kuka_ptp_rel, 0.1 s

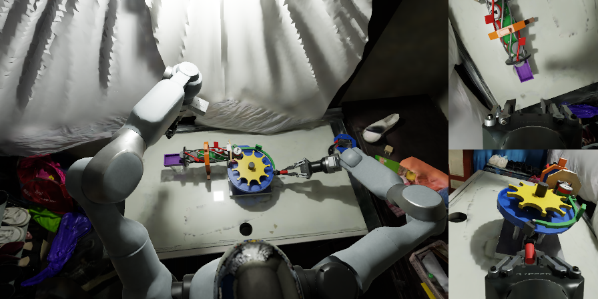R joints -156 -28 80 73 58 41 -53, 461 -257 106, 10 86 -50, 97 2 24, 17. L joints -74 -79 122 -74 -49 10 81, 543 207 382, 6 28 -96, -94 34 4, 45. Camera 14 46 1230, 46 -3 -89, -8 -100 0

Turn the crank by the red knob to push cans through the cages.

R: PTP_REL {A1 -0.16, A2 -0.39, A3 0.02, A4 -0.58, A5 0.37, A6 -0.06, A7 -0.26}
R: GRIP(0.0)
L: GRIP(44.8)
